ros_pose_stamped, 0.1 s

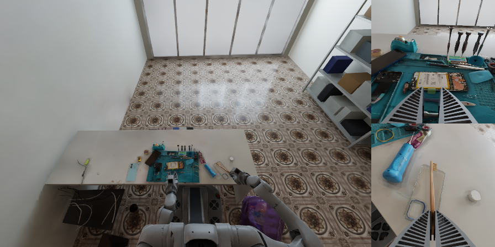R 450 -297 67, 53 23 -81, 70 -67 26, 6. L 455 191 73, 86 7 -50, 8 -100 0, 29. Camera -52 34 1289, 66 3 -75, 1 -100 -3
right_pose: {position: {x: 0.4502, y: -0.2974, z: 0.0673}, orientation: {x: 0.861, y: 0.407, z: 0.304, w: 0.008}}
right_gripper: {position: 0.0056}
left_pose: {position: {x: 0.4552, y: 0.1905, z: 0.0731}, orientation: {x: -0.867, y: -0.034, z: -0.497, w: 0.022}}
left_gripper: {position: 0.0290}

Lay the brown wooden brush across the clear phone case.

right_pose: {position: {x: 0.4485, y: -0.2975, z: 0.0507}, orientation: {x: 0.862, y: 0.408, z: 0.302, w: 0.006}}
right_gripper: {position: 0.0013}
left_pose: {position: {x: 0.4551, y: 0.1904, z: 0.0729}, orientation: {x: -0.867, y: -0.034, z: -0.497, w: 0.022}}
left_gripper: {position: 0.0314}
